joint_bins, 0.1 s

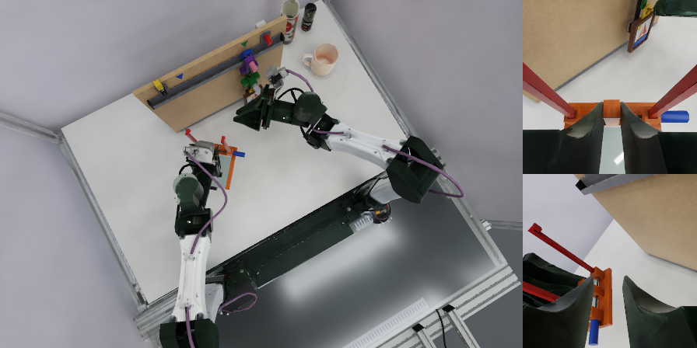R joints 24 98 57 42 -25 41, 419 -20 240, 66 75 3, 59 -50 -64, 30. L joints -24 81 48 16 16 3, 382 90 194, 74 -62 -27, -64 -77 1, 16. Camera 166 55 958, 10 -6 -99, -49 -87 1

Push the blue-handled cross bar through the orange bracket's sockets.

127 131 134 130 130 123 89 125 130 130 129 120 126 0
